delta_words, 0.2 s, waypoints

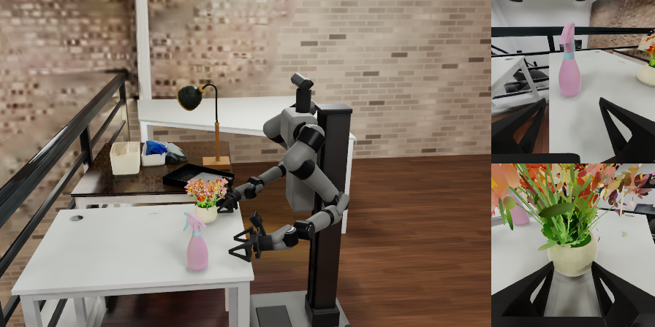R -135 849 1760, -72 18 -67, -68 0 73, 62. L -38 793 1359, -97 17 15, 16 0 99, 89. Base. Camera 887, 0 34 94, 100 0 0

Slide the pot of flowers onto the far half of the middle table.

R left 23 up 1 near 12 cw 5 open 1 L left 6 near 2 tipaway 0 close 1
